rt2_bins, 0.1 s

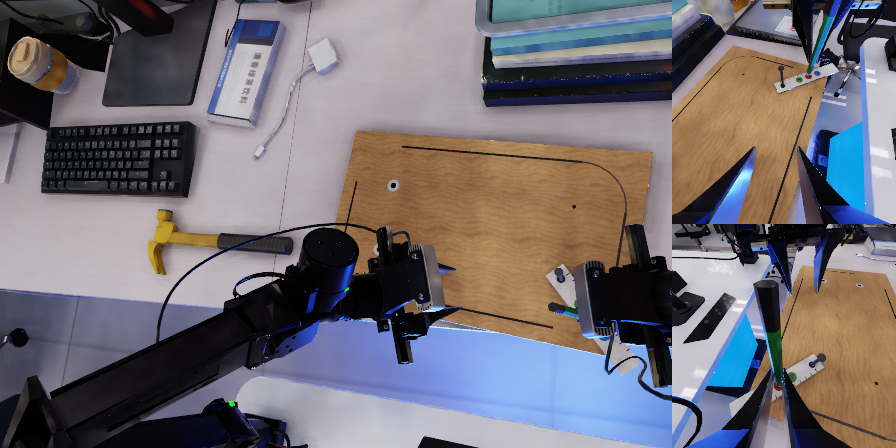R 225 -130 74, -17 81 -56, 98 20 -1, 10. L 237 35 73, 22 -71 -67, -96 -29 -1, 46. Camera 156 -177 830, 18 44 -88, 14 -90 -42

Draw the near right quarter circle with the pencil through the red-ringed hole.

0 131 126 128 128 127 128 255 128 128 128 128 128 128 121
